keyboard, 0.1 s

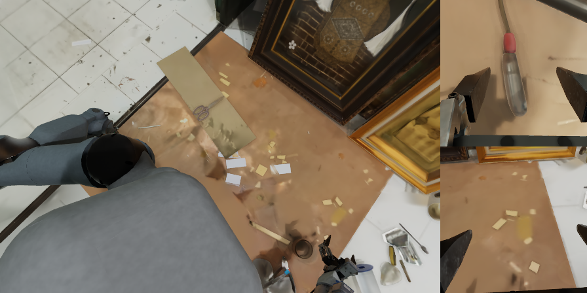R 460 959 -108, 57 55 62, 74 0 -67, 101. L -519 1100 348, -18 98 5, 30 0 95, 66. Camera 1199, 0 96 28, 100 0 0

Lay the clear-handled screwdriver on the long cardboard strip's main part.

L> d3 f10 s2 q1 x10
